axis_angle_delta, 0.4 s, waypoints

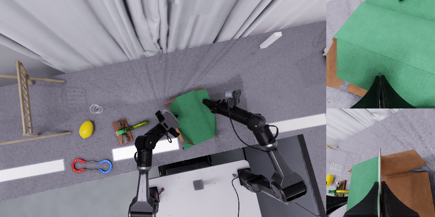R 477 -83 168, 56 64 -52, 14 -70 -70, 3. L 434 68 130, 34 -65 -67, -87 -49 3, 0. Camera 430 129 867, 8 -1 -100, -20 -98 0

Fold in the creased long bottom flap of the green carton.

right position: 0.1 -0.1 -0.9; rotation: -0.84 0.46 0.29 1.6; gripper: 0.0
left position: 0.0 -1.9 -3.1; rotation: -0.64 -0.75 -0.17 4.9
